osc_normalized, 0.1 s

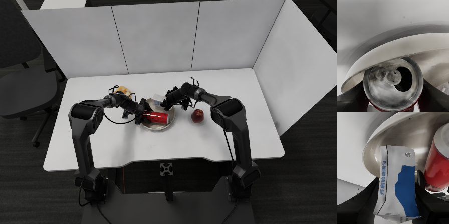R 422 10 74, 27 56 -78, -92 38 -4, 36. L 358 90 32, 0 -60 -80, 97 -18 14, 57. Camera -185 -24 953, 53 1 -85, -2 -100 -3

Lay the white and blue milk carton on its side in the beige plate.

[-0.003, 0.003, -0.012, 0.000, 0.000, 0.000, 0.39, 0.000, 0.000, 0.000, 0.000, 0.000, 0.000, -0.04]
